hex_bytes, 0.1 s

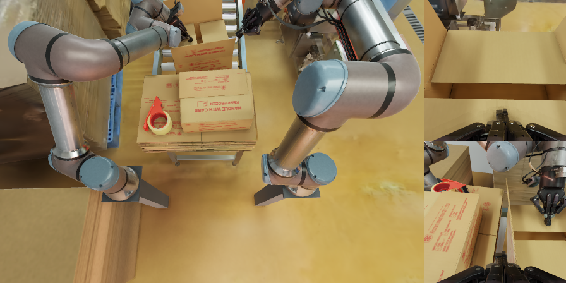R 110 653 725, -67 74 -10, -16 -2 99, 1. L -113 812 865, 56 82 11, 17 2 -99, 0. Camera 1822, 0 93 36, 100 0 0

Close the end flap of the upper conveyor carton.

800800800800800800FFF83C7D67397F77FC7F6FF2
